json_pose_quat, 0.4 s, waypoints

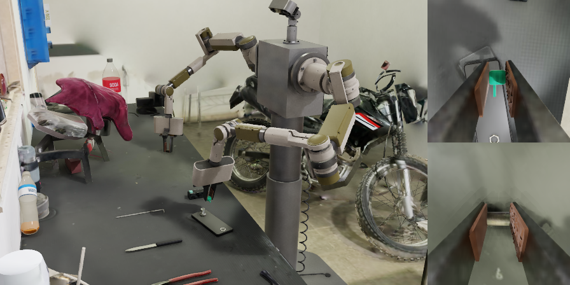R 400 -506 18, 8 12 -99, 81 -59 -1, 24. L 419 181 80, 3 -34 -94, -99 -10 1, 17. Camera 934 1681 874, -32 -88 -34, -94 34 0
{"right": {"position": [0.400, -0.506, 0.018], "rotation": [0.035, -0.888, -0.454, -0.061], "gripper": 0.024}, "left": {"position": [0.419, 0.181, 0.080], "rotation": [0.119, 0.732, -0.658, 0.128], "gripper": 0.017}}

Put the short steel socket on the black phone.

{"right": {"position": [0.400, -0.506, 0.017], "rotation": [0.033, -0.888, -0.454, -0.062], "gripper": 0.001}, "left": {"position": [0.427, 0.270, 0.053], "rotation": [0.105, 0.783, -0.598, 0.136], "gripper": 0.000}}
